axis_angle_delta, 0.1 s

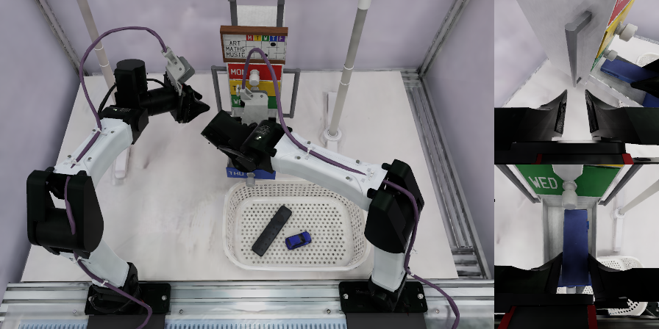R 318 -8 198, 76 -11 -64, -9 -99 7, 52. L 435 127 235, 51 -81 -28, -85 -53 -3, 36. Camera -175 0 944, 51 2 -86, 0 -100 -2

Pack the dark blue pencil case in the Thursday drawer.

right position: 0.4 1.2 -0.5; rotation: 0.48 -0.87 0.12 5.2; gripper: 1.1
left position: 0.0 0.0 0.0; rotation: -0.17 -0.98 -0.05 0.1; gripper: 3.6
